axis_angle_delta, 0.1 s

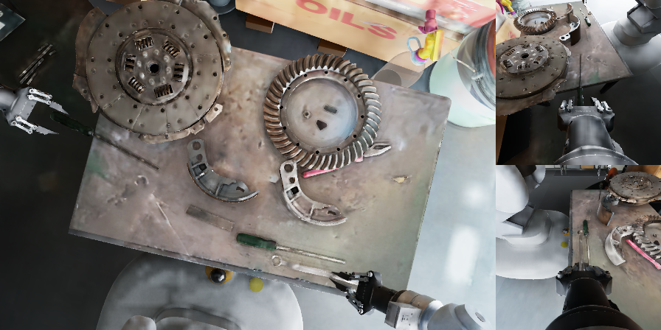R 218 -271 43, 2 57 -82, 100 -1 1, 14. L 408 432 56, -11 -50 -86, -97 23 -1, 50. Camera 362 -36 995, 6 2 -100, 25 -97 -1

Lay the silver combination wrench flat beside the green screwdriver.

right position: -0.6 0.1 -0.4; rotation: 0.33 0.92 0.22 0.7; gripper: 0.0
left position: 0.8 1.7 -1.3; rotation: 0.34 0.11 0.93 0.9; gripper: 5.0
